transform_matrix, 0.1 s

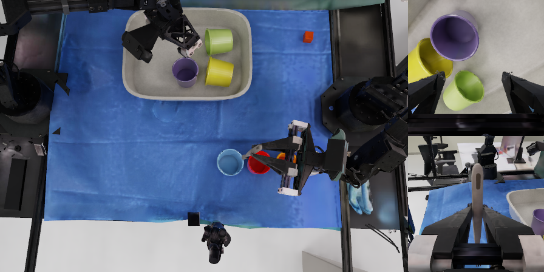R -159 -138 244, 18 98 -2, 98 -18 1, 10. L 136 45 141, -1 -11 -99, 67 74 -9, 68. Camera -270 -28 896, 21 0 -98, 2 -100 0
right matrix: -0.003 0.984 0.178 -0.159 0.016 -0.178 0.984 -0.138 1.000 0.006 -0.015 0.244; gripper: 0.010
left matrix: -0.741 0.671 -0.010 0.136 0.668 0.736 -0.111 0.045 -0.067 -0.089 -0.994 0.141; gripper: 0.068

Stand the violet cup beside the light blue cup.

right matrix: -0.002 0.984 0.179 -0.159 0.017 -0.179 0.984 -0.138 1.000 0.005 -0.017 0.244; gripper: 0.000
left matrix: -0.827 0.506 -0.243 0.136 0.498 0.861 0.100 0.047 0.260 -0.038 -0.965 0.155; gripper: 0.029
